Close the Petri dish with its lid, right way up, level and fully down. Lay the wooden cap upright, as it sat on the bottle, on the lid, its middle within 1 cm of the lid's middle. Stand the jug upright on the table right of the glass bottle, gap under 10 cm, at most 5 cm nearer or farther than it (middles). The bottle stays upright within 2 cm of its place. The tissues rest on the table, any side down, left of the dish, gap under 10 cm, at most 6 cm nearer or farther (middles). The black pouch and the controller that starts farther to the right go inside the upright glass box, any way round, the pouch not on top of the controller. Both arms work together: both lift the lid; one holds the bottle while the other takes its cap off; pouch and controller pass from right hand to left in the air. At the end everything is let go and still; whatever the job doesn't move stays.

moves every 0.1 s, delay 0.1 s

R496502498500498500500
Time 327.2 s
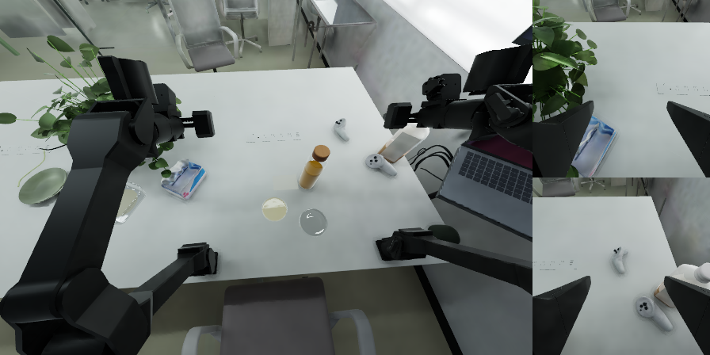C563 R603584347497566575600500504086 L444582335492565575599501510087

R484508491499494500500
R470517481498488499500
R457525471497481499500
R449532460497476499500
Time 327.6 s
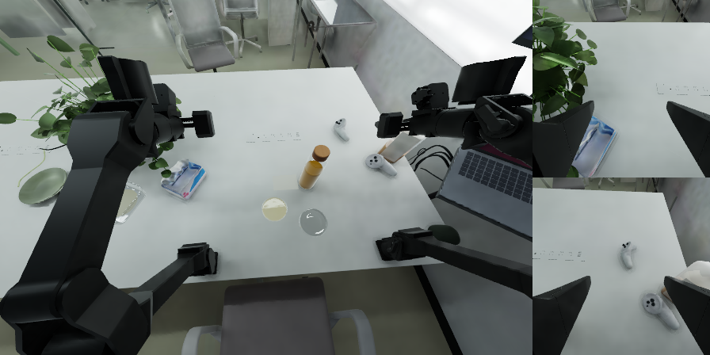C563 R595588342489567573599499515086 L444582335492565575599501510087

R446539450497472498500
R448545441497470498500
R452550435496468498500
R460553432496467498500
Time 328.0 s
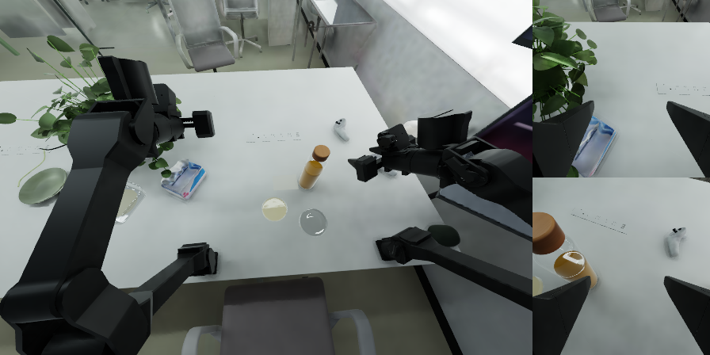C563 R574605321464571560585499552086 L444582335492565575599501510087

R469556431497467497500
R478555433498468497500
R485552438498471498500
R492547447498474498500
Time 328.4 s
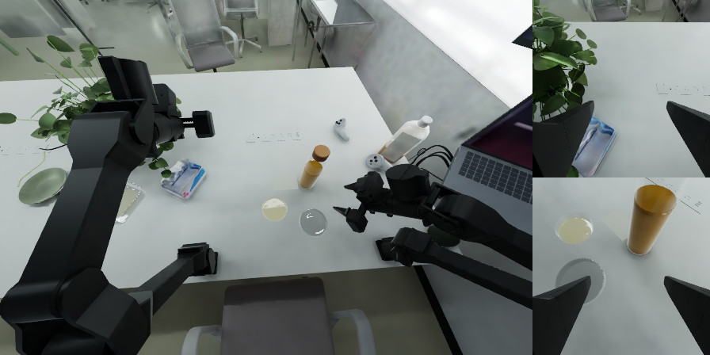C563 R562627293445575536554499584086 L444582335492565575599501510087

R497540457498479498500
R500529469499484499500
R500516481499490499500
R500506493500496500500
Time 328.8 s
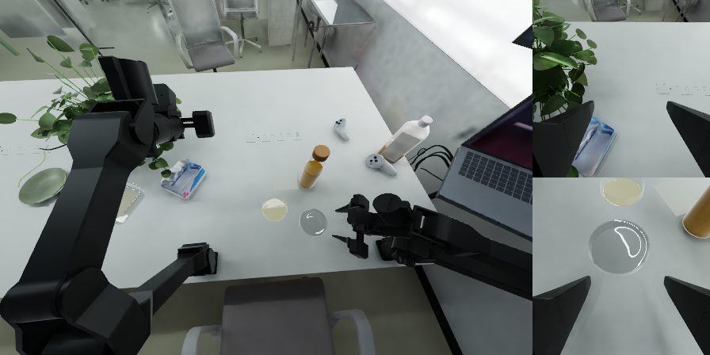C563 R561641277439577519530500596086 L444582335492565575599501510087

hold
hold
hold
hold
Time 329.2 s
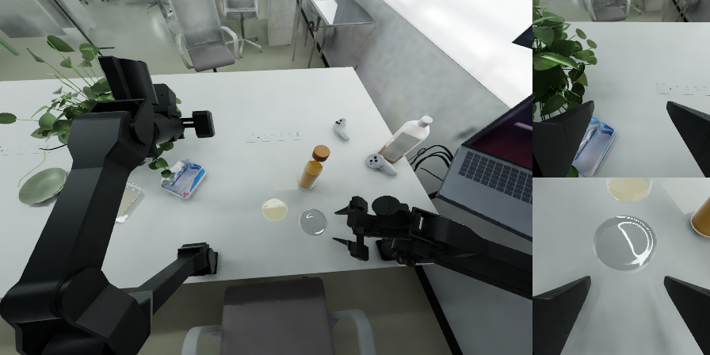C563 R561642276439577517527500596086 L444582335492565575599501510087

hold
L505503501499502501500
L519511505497509502500
L538521508494519504500
L556532507491528506500
L573541502490536508500
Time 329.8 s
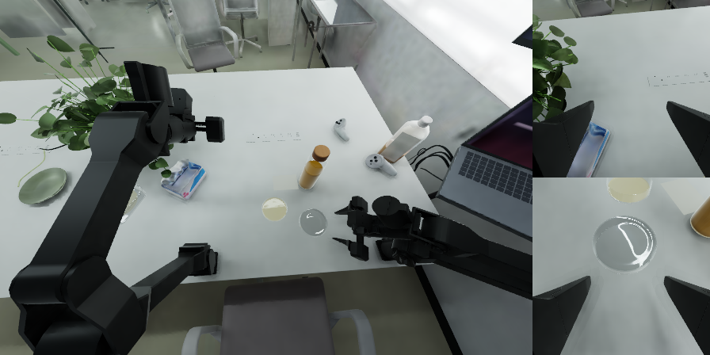C563 R561642276439577517527500596086 L455589337502570572600505493087

L586548493489541509500
L594553481489546510500
L595555465490549511500
L591556451492551510500
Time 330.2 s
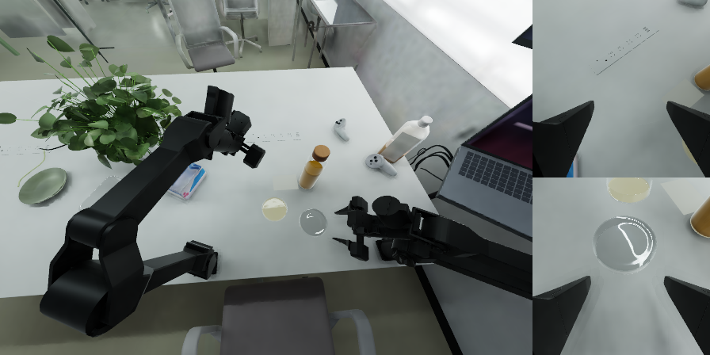C563 R561642276439577517527500596086 L489608332530582550577510437087

L582555439492551509500
L571551432493549508500
L557545429494545507500
L542539431495540505500
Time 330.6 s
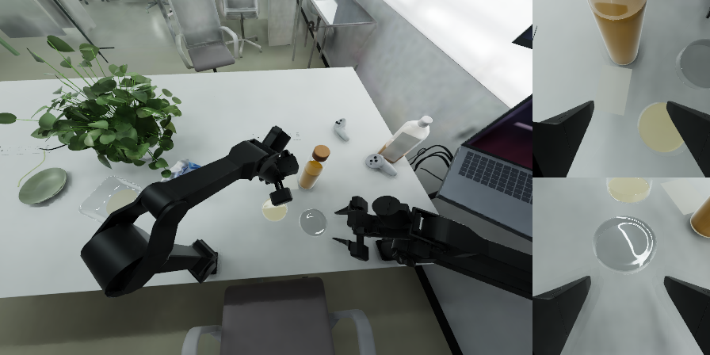C563 R561642276439577517527500596086 L519629307542590513517506402087

L529531440495533504500
L518524454496524503500
L510514473498514501500
L504505489499505500500
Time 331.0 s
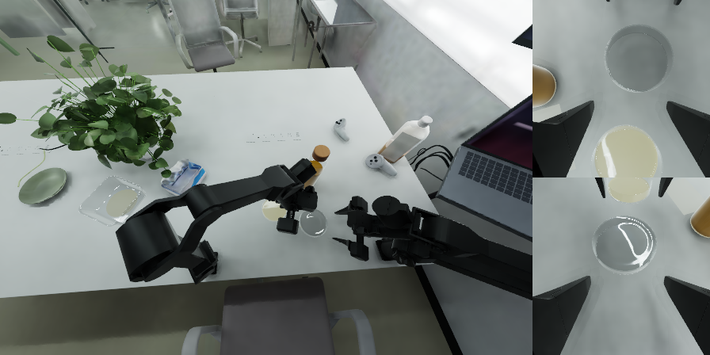C563 R561642276439577517527500596086 L530641285538592490475500403087

L501501498
hold
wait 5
R496502500 L502502499
R493504501 L504503498
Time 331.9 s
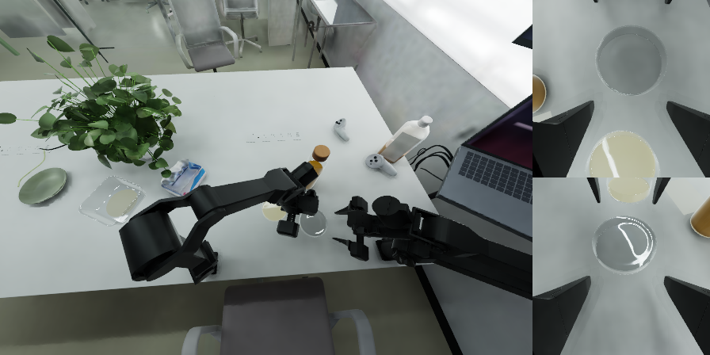C563 R561642276438577517527500596086 L530642284538592488473499404087

R493505501 L504503497
R494505501 L504504498
R494505501 L503504498
R495504502 L503503499
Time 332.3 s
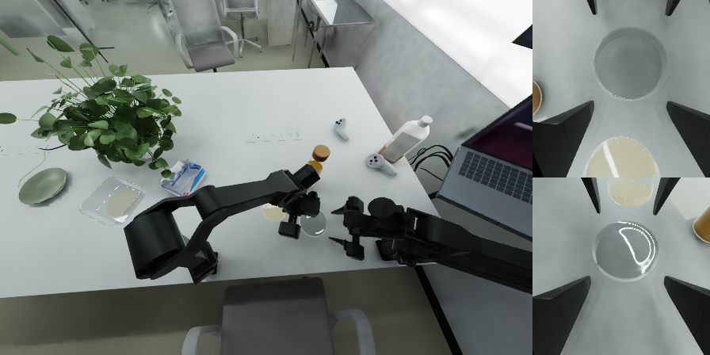C563 R558643277437576518527499596086 L532643283538592488473499404087

R496504501 L503503499
R497502501 L502502499
R498503500 L502502499
R498504501 L502503499
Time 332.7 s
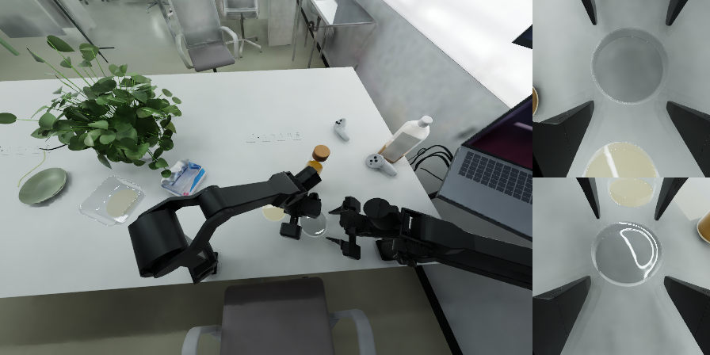C563 R556644277438577518527499596086 L533644282538592488473499404087

R498505501 L502504500
R498504501 L503503500
R498504501 L502504499
R498504500 L502504499
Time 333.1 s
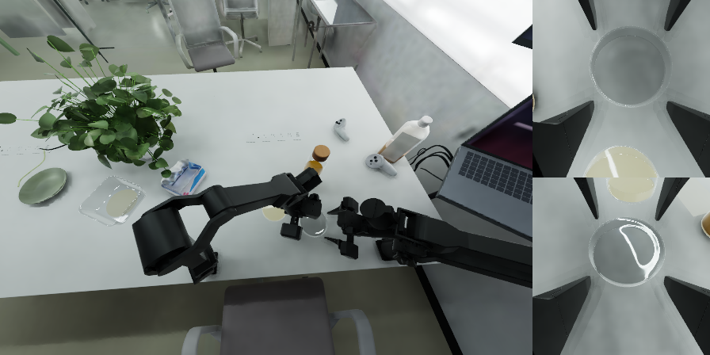C563 R556646277439577517527500596086 L533646282538592488473499404087

R498505500 L502503500
R498505500 L502504500
R498505500 L502504499
R499505501 L503504499
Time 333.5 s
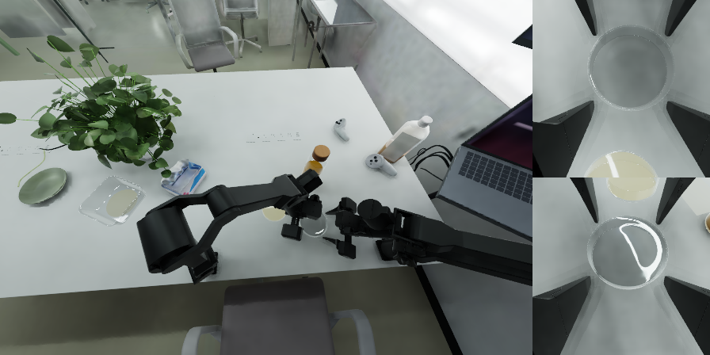C563 R555648277439577517527500596086 L534647282538592488473499404087

R499503501 L502503499
R500502500500500500495 L501501500500501500495
R500500499499500500495 L500499500501500500495
R500501499499500500495 L500500500501500500495
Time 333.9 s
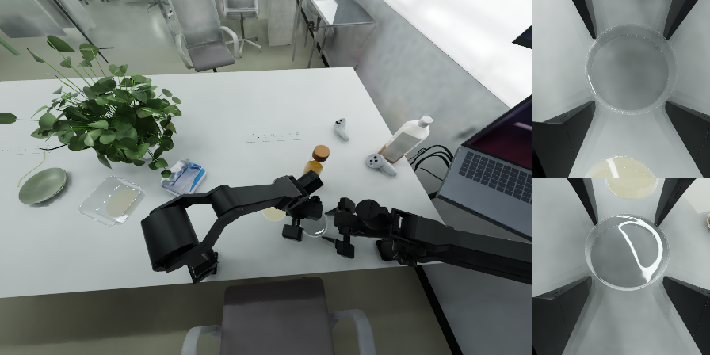C563 R554649278439577518527500596081 L535649282538592488473499404081

R499500500500500500495 L500500500500500500495
R500500500500500500495 L500499500500500500495
R500500500500500500495 L500499500500500500495
R500500500500500500495 L502499500500500500495
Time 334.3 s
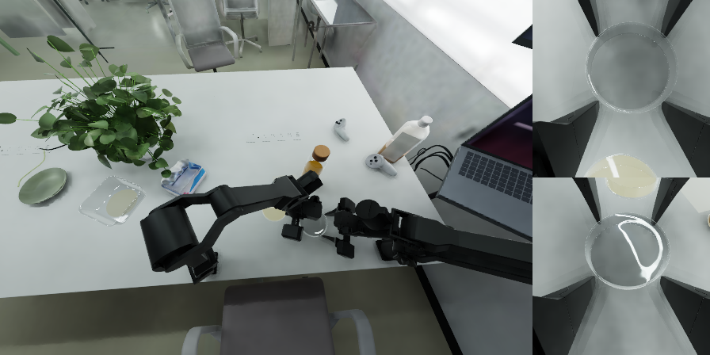C563 R554649278439577517527500596076 L534649282538592489473499404074

R500500500500500500495 L500500500500500500495
R500500500500500500495 L501500499500500500495
R500500500500500500495 L501499499500501500495
R500500500500500500495 L501499500500501500495
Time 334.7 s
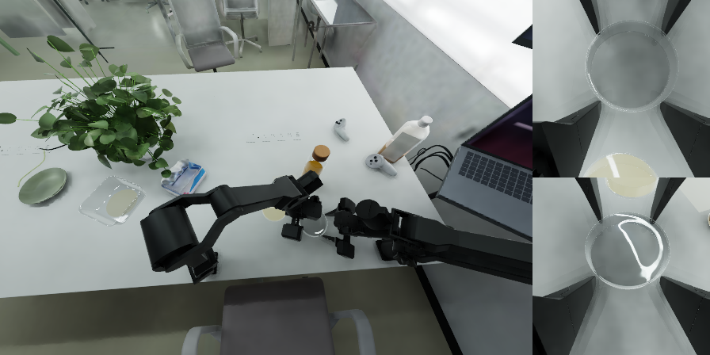C563 R555649278439577517527500596074 L534649282537592489473499404068

R500500500500500500508 L502498499500501499495
L502499499500500499495
L502499499500500499495
L502499499500500499495
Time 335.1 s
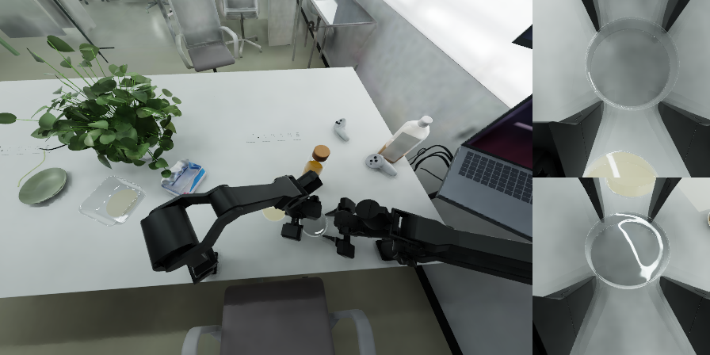C563 R555649278439577517527500596073 L533649282536593489473499404064

L502499499500501499495
L502499499499501499495
L503499499500501499508
L503498499
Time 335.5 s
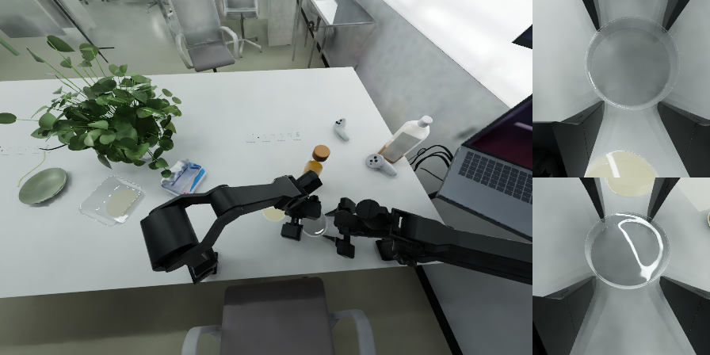C563 R555649278439577517527500596073 L533649282536593489474499404061

L502498499
L502498498
L502499499
R499496500 L502495499
R497491501 L501491499
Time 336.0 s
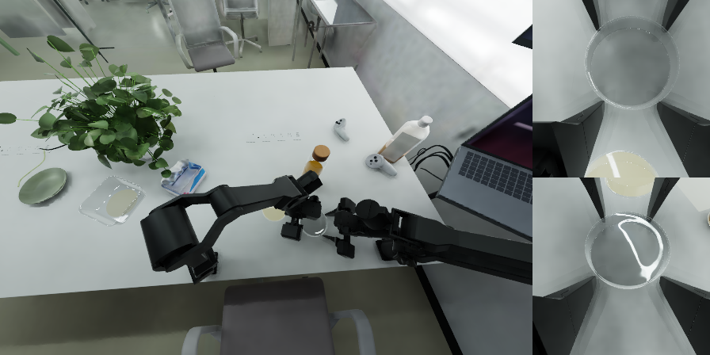C563 R555649278439578517527500596073 L533649282536593489473499404061

R491483503 L494484503
R485477505500501501500 L487478505
R478474508 L482475507500502499500
R475474508501502501500 L479476508
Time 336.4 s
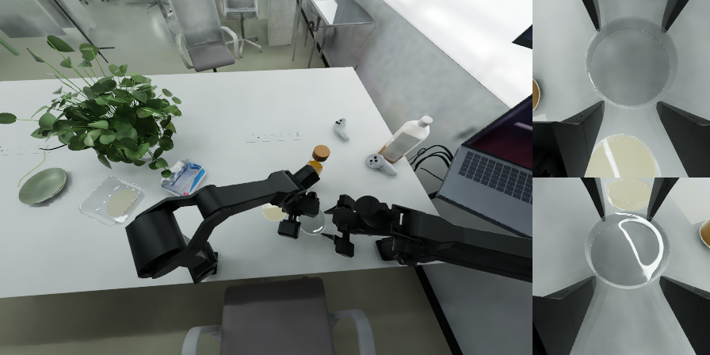C563 R551643279440578517528500596073 L530643284536593489473499404061

R474477509 L477478510500502499500
R472477509500502501500 L476478510500503499500
R477486508 L481487508
R481494506 L486495506
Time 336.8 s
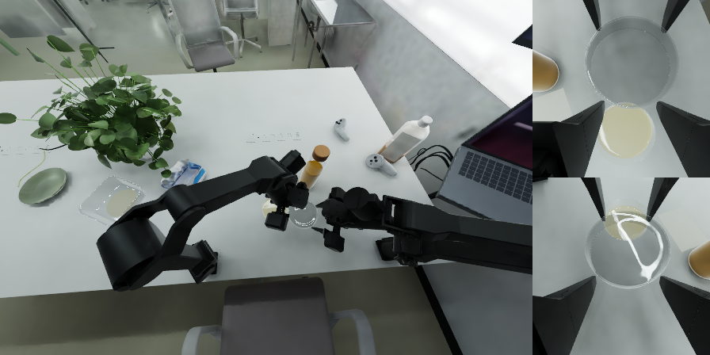C563 R541635282441578519531500595073 L520635288536593488470499404061

R484499505501501501500 L488500504
R484500505 L488499505501502499500
R484499505 L488499505
R484499505500501501500 L489500504
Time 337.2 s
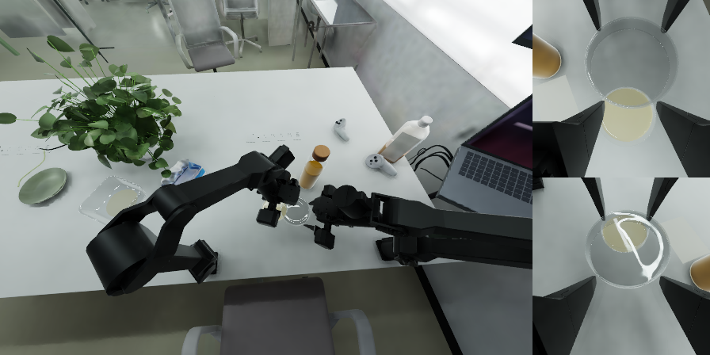C563 R536635285441578521532499595073 L514635290535593488469499405061

R490499503 L494499502
R490500503 L495501502500502499500
R488502504 L492503503
R486502505 L490504504
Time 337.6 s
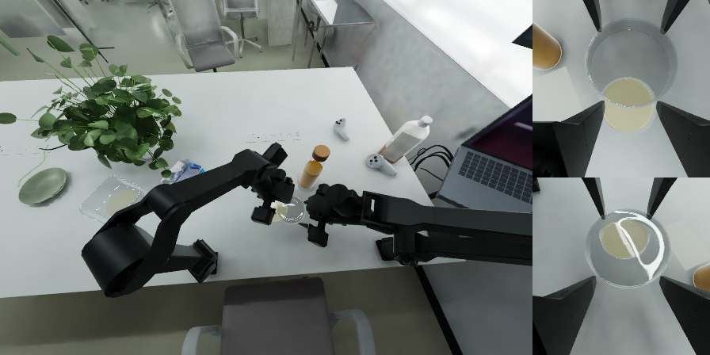C563 R532636286441578521533500594073 L510635292535593488469499405061

R487502504500501501500 L491504503
R487502504 L492503503500502499500
R488502503 L493503502
R490501503 L494502502
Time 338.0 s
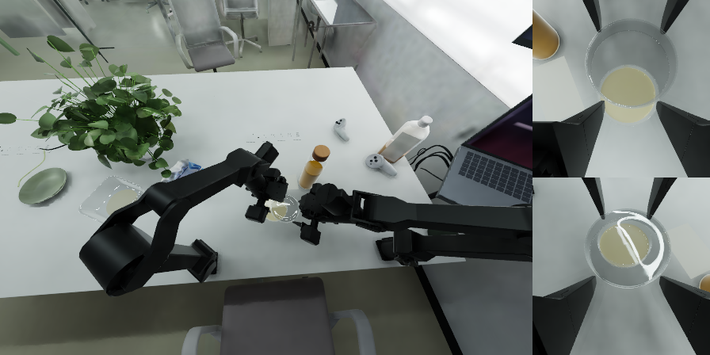C563 R527638287442578521534500594073 L506637293536593487467499405061

R491501503 L495502501
R491501503501501501500 L496502501
R492500503 L496502501
R495499502
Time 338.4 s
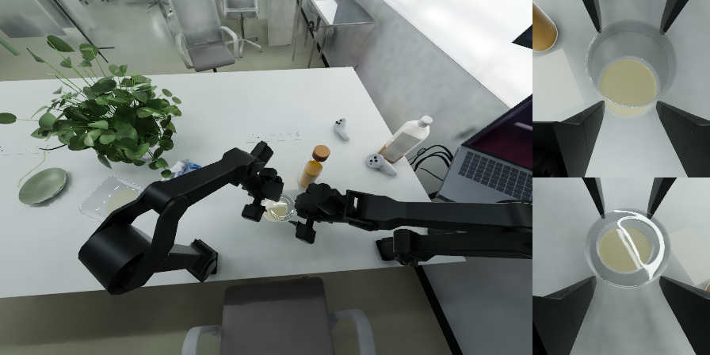C563 R524639288442578522534500594073 L503638294536593487467500406061

R495499502 L499501500
R494500502 L498502500499501499500
R494500502 L498502501
R494499502 L498501500
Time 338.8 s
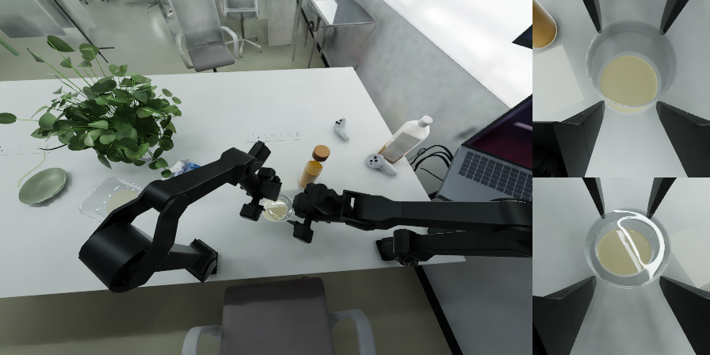C563 R523640289442578522535499594073 L502639295536592487467500406061

R494500502 L498501500500501500500
R494500502 L498501500
R494500502 L498501500
R494499502 L498501500
